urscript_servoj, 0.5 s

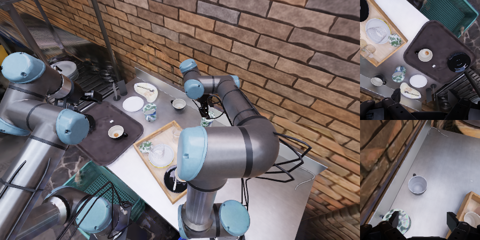R joints 93 -80 99 -100 -116 -68, 504 -215 217, -12 -44 -89, -96 28 -1, 87. L joints 73 -127 112 -103 -83 -15, 370 317 432, 49 -2 -87, 1 100 -2, 88. Camera -129 -56 958, 62 1 -79, 2 -100 1
servoj([1.6301, -1.4003, 1.7226, -1.7389, -2.0194, -1.1885]) # right
rq_move(1) # right
servoj([1.2725, -2.2155, 1.9524, -1.8017, -1.4459, -0.2677]) # left
rq_move(0) # left

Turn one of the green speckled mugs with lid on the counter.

servoj([1.8901, -1.0755, 1.9435, -2.4693, -2.5356, -1.6093]) # right
